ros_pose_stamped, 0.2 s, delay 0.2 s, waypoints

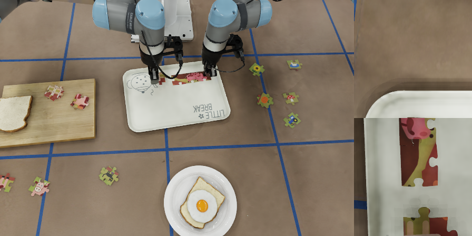R 331 -47 51, 0 0 -100, 100 8 0, 44. L 303 164 17, 0 0 -100, 99 11 0, 0. Camera 852 -40 828, -41 8 -91, 8 100 5
right_pose: {position: {x: 0.3311, y: -0.0466, z: 0.0506}, orientation: {x: -0.677, y: -0.736, z: 0.002, w: 0.000}}
right_gripper: {position: 0.0439}
left_pose: {position: {x: 0.3026, y: 0.1639, z: 0.0172}, orientation: {x: -0.666, y: -0.746, z: 0.000, w: 0.001}}
left_gripper: {position: 0.0001}

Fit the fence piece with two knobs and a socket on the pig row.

right_pose: {position: {x: 0.3253, y: -0.0412, z: 0.0489}, orientation: {x: -0.677, y: -0.736, z: 0.003, w: 0.000}}
right_gripper: {position: 0.0340}
left_pose: {position: {x: 0.3026, y: 0.1641, z: 0.0172}, orientation: {x: -0.669, y: -0.743, z: 0.001, w: 0.000}}
left_gripper: {position: 0.0000}
